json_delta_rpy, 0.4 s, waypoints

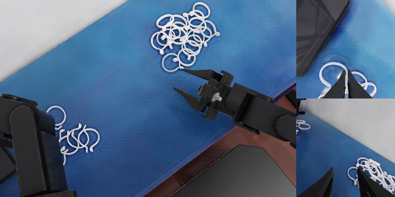R 489 -68 86, 88 38 -28, 46 -83 31, 40. L 628 270 31, 16 7 -98, 63 -78 4, 4. Base. Camera 328 143 885, 21 -15 -97, -59 -80 0

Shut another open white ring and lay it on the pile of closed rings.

{"right": {"position": {"x": -18.0, "y": 46.3, "z": 26.1}, "rotation": {"roll": -11.1, "pitch": -16.7, "yaw": 8.2}, "grip": 0.41}, "left": {"position": {"x": -48.0, "y": -133.7, "z": 64.6}, "rotation": {"roll": -16.9, "pitch": -13.0, "yaw": -4.1}, "grip": 0.00}}
